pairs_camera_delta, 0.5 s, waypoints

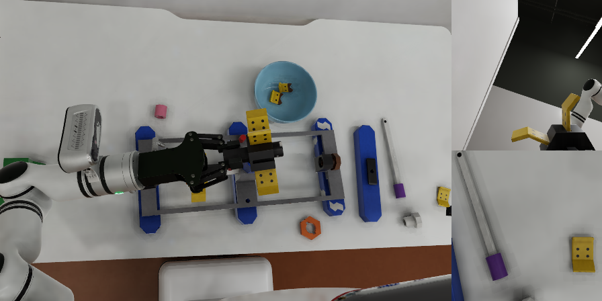R 527 141 882, -23 16 96, 96 23 19, 43. L 8 7 564, 98 -16 -11, 8 84 -53, 22. Camera 892, 17 -23 -96

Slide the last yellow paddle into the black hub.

R: position x=+24 y=+3 z=+20 rotation rx=-2.8 ry=+4.7 rz=+1.8 grip=+1 | L: position x=+0 y=+0 z=+0 rotation rx=-0.1 ry=-0.1 rz=-0.1 grip=-22
